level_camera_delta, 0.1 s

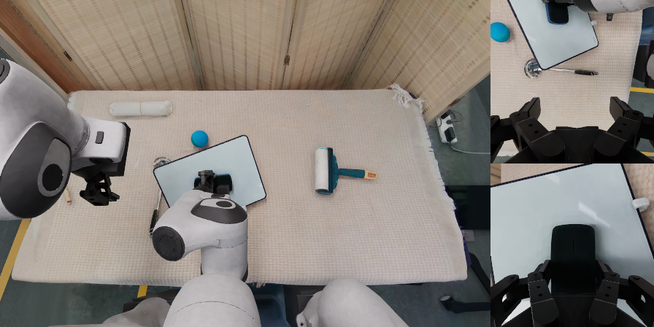R -107 753 236, 12 80 58, 6 58 -81, 52. L -290 543 193, -1 100 1, 3 1 -100, 85. Camera 870, -1 92 38, 100 1 0

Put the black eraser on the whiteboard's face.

R499501502500500500460
